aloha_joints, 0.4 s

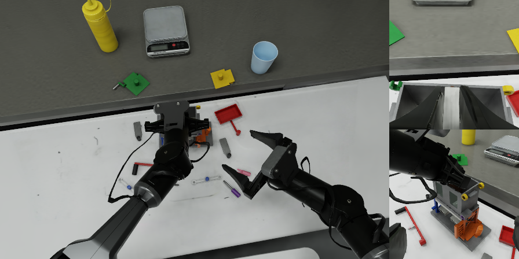R joints 10 68 -38 94 29 -107, 322 -132 231, 70 62 -37, 66 -75 -1, 98. L joints -44 115 -93 54 35 -73, 474 3 171, 80 -8 -59, -10 -100 1, 13. Camera 161 1 794, 38 -5 -92, -14 -99 0
[-0.764, 2.010, -1.615, 0.936, 0.611, -1.273, 0.14, 0.166, 1.193, -0.656, 1.634, 0.512, -1.864, 0.99]

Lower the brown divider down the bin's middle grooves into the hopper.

[-0.764, 2.025, -1.610, 0.920, 0.620, -1.282, 0.00, 0.166, 1.193, -0.656, 1.633, 0.512, -1.864, 1.00]
